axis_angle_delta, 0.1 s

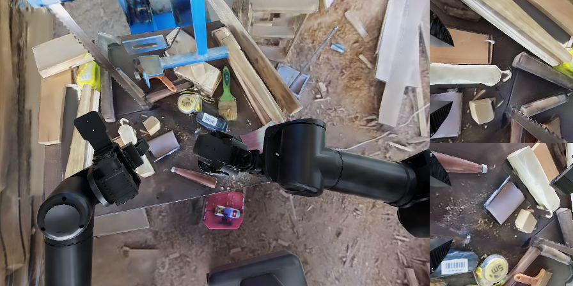R 553 111 88, 43 45 -79, 84 -52 16, 67. L 597 324 114, 48 14 -87, 29 -96 0, 69. Camera 391 121 755, 26 -6 -96, -22 -98 0

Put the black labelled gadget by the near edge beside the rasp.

right position: 5.7 -4.4 0.0; rotation: 0.95 0.29 -0.11 8.0; gripper: 6.8
left position: 0.0 0.0 0.0; gripper: 7.0
